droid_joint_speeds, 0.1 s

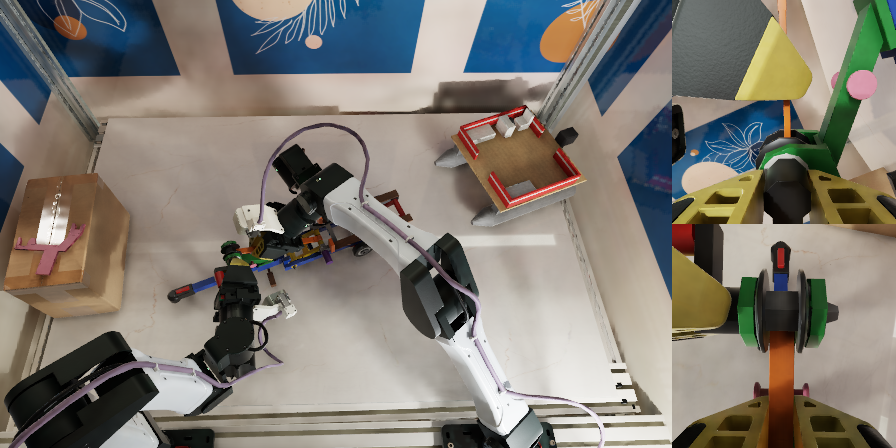R joints 39 141 126 -54 -46 -62, 345 133 105, -27 72 -64, 94 35 1, 10. L joints -50 92 13 69 -56 105, 299 166 126, 99 12 -9, -13 36 -92, 20. Camera -37 -10 905, 48 -1 -88, -2 -100 0

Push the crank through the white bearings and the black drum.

[0.00, 0.02, 0.05, -0.04, 0.02, -0.06, 1.00, -0.09, -0.09, -0.01, -0.12, -0.14, -0.15, 0.66]
